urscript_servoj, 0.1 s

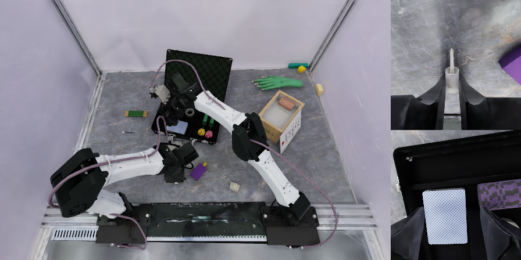R joints 44 148 139 -46 -18 -18, 407 147 68, 19 60 -78, 93 -36 -6, 70. L joints -55 85 43 -41 -12 -56, 139 117 18, 24 1 -97, 2 -100 -1, 15. Camera -112 15 859, 49 3 -87, 1 -100 -3
servoj([0.7691, 2.5900, 2.4272, -0.7943, -0.3093, -0.3130]) # right
rq_move(61) # right
servoj([-0.9615, 1.4921, 0.7588, -0.7089, -0.2155, -0.9720]) # left
rq_move(214) # left

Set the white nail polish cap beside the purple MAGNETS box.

servoj([0.7698, 2.5799, 2.4145, -0.7710, -0.3651, -0.3384]) # right
rq_move(59) # right
servoj([-0.9668, 1.4894, 0.7595, -0.7106, -0.2256, -0.9630]) # left
rq_move(255) # left
